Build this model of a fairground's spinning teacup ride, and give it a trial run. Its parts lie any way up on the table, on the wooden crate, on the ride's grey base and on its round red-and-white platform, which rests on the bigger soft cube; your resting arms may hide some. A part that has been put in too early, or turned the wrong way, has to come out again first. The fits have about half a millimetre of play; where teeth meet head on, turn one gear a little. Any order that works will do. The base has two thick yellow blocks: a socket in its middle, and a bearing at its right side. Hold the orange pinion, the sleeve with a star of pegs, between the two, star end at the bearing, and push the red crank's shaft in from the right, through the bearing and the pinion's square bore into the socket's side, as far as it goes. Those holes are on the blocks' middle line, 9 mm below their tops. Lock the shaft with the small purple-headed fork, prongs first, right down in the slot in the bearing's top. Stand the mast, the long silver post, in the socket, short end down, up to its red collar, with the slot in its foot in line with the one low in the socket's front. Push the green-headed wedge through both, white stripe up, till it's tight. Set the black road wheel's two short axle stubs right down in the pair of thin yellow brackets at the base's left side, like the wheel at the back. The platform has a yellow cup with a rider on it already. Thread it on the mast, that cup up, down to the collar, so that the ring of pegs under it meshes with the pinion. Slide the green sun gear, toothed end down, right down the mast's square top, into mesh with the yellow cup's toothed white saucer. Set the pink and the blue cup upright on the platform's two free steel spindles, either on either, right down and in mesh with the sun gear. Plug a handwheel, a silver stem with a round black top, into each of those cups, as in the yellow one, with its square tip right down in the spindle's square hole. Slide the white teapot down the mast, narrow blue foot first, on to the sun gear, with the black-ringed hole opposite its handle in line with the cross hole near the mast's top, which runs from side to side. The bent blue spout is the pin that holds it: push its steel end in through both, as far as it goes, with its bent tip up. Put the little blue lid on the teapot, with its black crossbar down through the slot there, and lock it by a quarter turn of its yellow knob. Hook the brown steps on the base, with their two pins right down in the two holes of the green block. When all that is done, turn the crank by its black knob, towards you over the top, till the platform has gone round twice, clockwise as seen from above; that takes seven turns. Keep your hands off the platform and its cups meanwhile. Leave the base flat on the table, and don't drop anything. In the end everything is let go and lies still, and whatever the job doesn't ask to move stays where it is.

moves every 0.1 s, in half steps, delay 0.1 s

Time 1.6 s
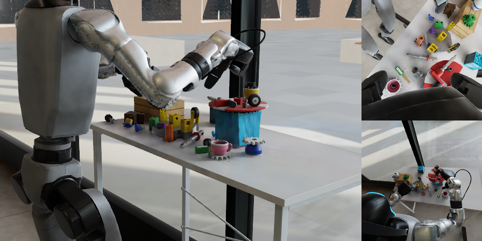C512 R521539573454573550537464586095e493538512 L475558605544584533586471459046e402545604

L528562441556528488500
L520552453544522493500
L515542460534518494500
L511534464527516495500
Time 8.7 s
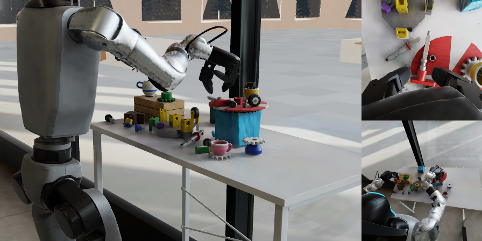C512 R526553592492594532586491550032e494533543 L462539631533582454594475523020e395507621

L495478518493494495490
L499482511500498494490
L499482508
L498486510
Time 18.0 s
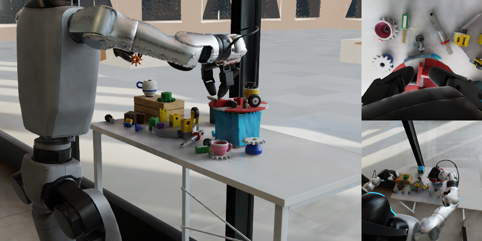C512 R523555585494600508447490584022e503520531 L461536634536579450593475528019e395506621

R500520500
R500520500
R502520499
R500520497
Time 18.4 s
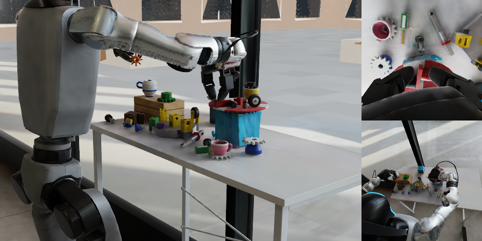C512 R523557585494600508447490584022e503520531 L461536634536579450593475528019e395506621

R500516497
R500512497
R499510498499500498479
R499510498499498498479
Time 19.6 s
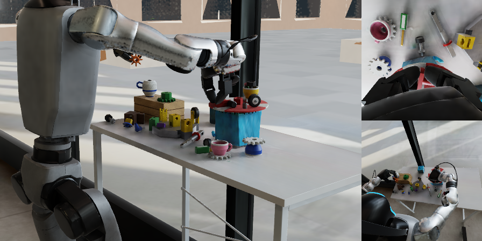C512 R523560585495600508446491584006e503521532 L461536634536579450593475528019e395507621

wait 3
R500490500 L508506493500498500490
R500478500 L518514487503496500490
R495464494501498502498 L531526478503490500490
R491450492508496503498 L542536469506490500490
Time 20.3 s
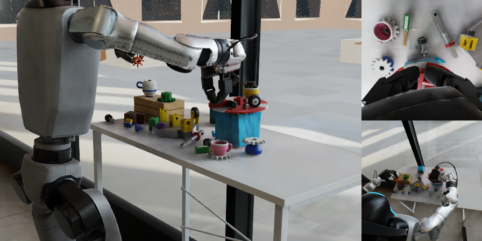C512 R523559583496600504446494584006e503520530 L464538632538579451592475530019e397509622

R478442474511488506498 L555546460506486500490
R465442457509482508498 L564554455507484499490
R445460434502480509498 L571560451508480501490
R430476426497482505498 L573562450510478499490
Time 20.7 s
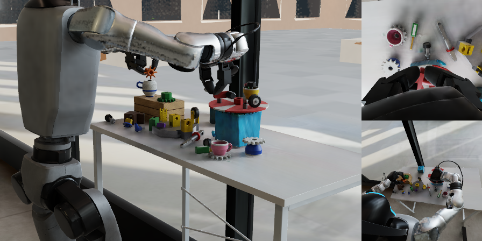C512 R520552577493600505442492581006e503520523 L474545624542578454589474536019e404515623

R438526438494498500498 L570560452511480501490
R456566459496514493498 L565556459511480501490
R487588479506522479498 L557548468511482501490
R516586488512524463498 L553544470511484501490
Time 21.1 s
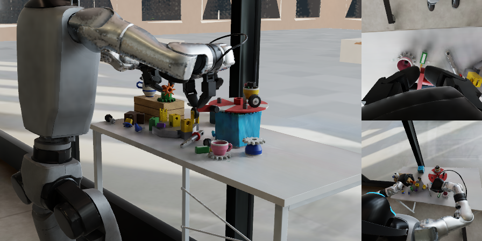C512 R510564564492600497444498583006e498525508 L488557612547579461584473546019e420526619

R531566499520516453498 L546538476511486501490
R534552505525508449498 L541534477510490499490
R530530511525498449498 L526532488510494499490
R523522511524492452498 L516532494507498499490
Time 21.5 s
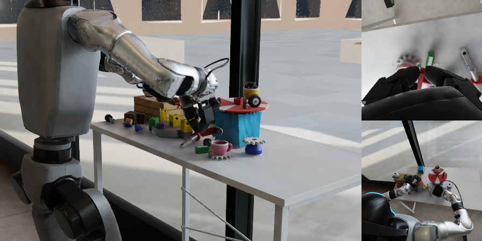C512 R514576564517598508450502586006e493532503 L495564608549581467580472552019e428532613

R515510514521488457498 L507528496
R506510513520486462498 L506524495
R502504517519486464498 L505512493504504499490
R499502520521484466498 L503504492504504499490
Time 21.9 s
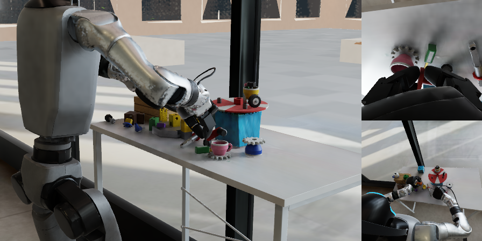C512 R516578566536591520445504583006e490535502 L495568609550581469580472554019e429534611

R497498524519484464498 L502498490504506499490
R497498524519484464498 L504498489504506499490
R495498525518488466498 L504498489504506499490
R496498522516490467498e501506510 L504498489504506499490
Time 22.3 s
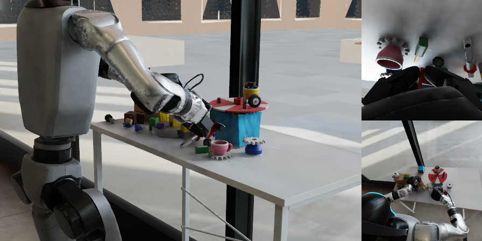C512 R516578572552577536438506578006e488539504 L496569609550581469580471553019e429534611

R496502522513494473498e506502513 L502498490
R493510519510494481498 L502496493
R490516516508498491498 L503496497
R491518511
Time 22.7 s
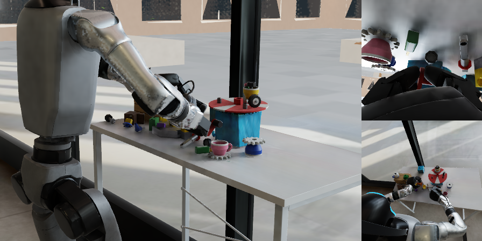C512 R516579576560568542437509577006e488540506 L496569607549581469581470551019e429534610

R495510504
R497504500e507494502
Re508490501
R497502497
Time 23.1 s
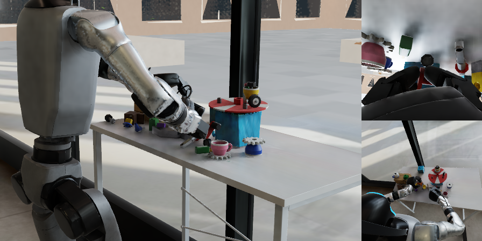C512 R515580577561567543436510576006e488541508 L496569608550581470581470551019e430534610

R495502497
hold
hold
hold
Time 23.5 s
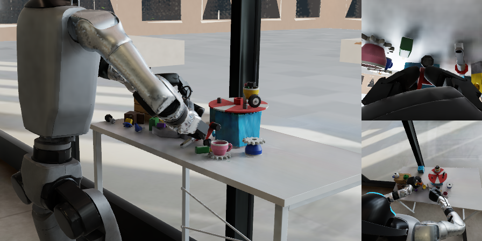C512 R515580577561567543436509577006e489540508 L496569608550581470581470551019e430534610

hold
hold
hold
L500502494
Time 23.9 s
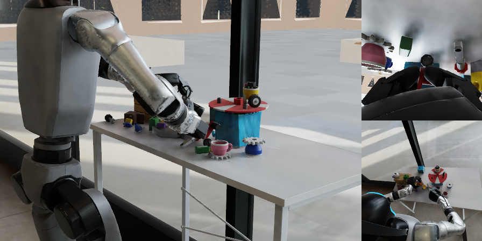C512 R515580577561567543436509577006e489540508 L496569608550581470581470551019e430534610

L501502489502502499490
L501502492
L497502497
L499504498
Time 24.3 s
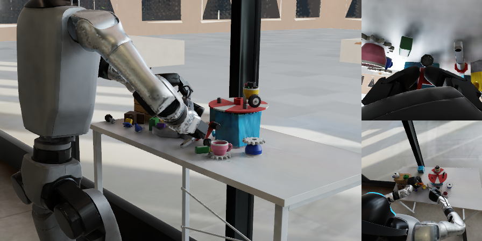C512 R515580577561567543436509577006e489540508 L496569607550581470581469550019e430534610

L499504498
L497504500
L496502501
L496502501
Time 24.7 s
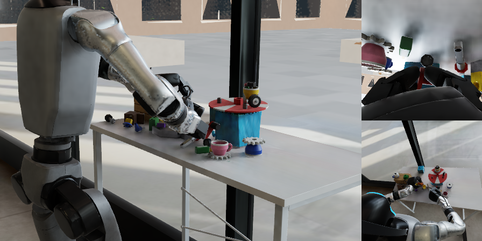C512 R515580577561567543436509577006e489540508 L496569606550581470581469550019e430534610

hold
hold
L498508501
L498512501
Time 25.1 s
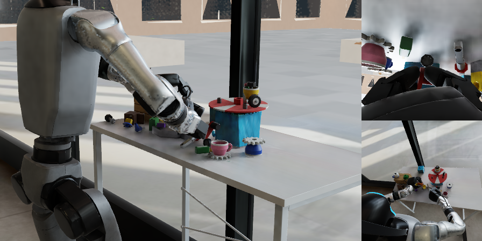C512 R515580577561567543436509577006e489540508 L496569606550581470581469550019e430534610

L498514501
L502510499
L502510499
L502510499
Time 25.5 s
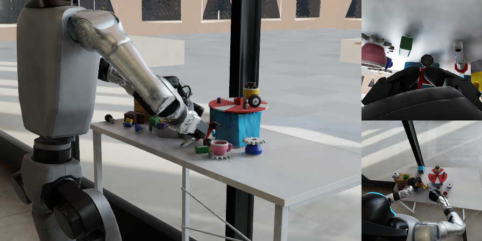C512 R515580577561567543436509577006e489540508 L496571607550581470581469550019e430535609

L500510497
L500510497
L500512497
L499514498
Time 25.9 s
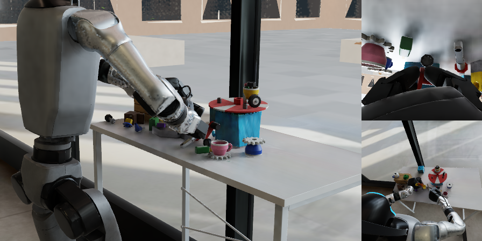C512 R515580577561567543436509577006e489540508 L496572606550581470581469550019e430536609

L499518498
L500518500
L500518500
L500518500
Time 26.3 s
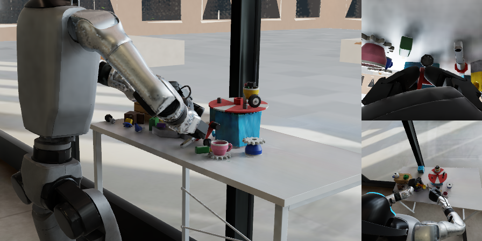C512 R515580577561567543436509577006e489540508 L496575606550581470581469550019e430537608

L499516498
L500510500
L500506500
hold
